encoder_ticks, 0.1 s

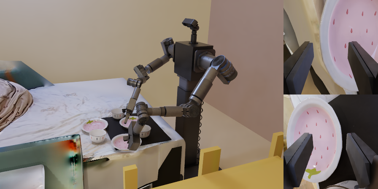R joints 158 -105 -149 -48 40 58 77, 593 140 120, 51 45 -73, -20 -76 -62, 30. L joints -134 -77 104 -55 -51 86 6, 647 381 79, 12 -54 -83, -22 -83 51, 30. Camera 1038 1674 905, -32 -88 -34, -94 35 0
3851,854,357,1504,2505,2708,2927,30,528,1174,3233,1422,1465,3031,2121,30

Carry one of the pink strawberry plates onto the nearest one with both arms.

3818,842,422,1516,2454,2712,2883,31,525,1169,3232,1451,1463,3015,2139,31
